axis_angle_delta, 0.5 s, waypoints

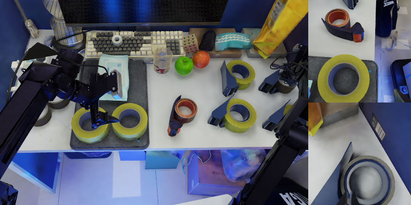R 463 -695 108, 54 -38 -75, -58 -82 0, 0. L 354 -1 225, -6 -72 -69, -100 9 0, 87. Camera -14 -3 858, 49 -15 -86, -20 -98 6

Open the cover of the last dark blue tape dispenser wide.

right position: 3.0 -2.3 -1.2; rotation: -0.03 0.97 -0.23 0.4
left position: -0.1 0.0 -0.1; rotation: 0.18 0.40 -0.90 0.2; gripper: 8.7
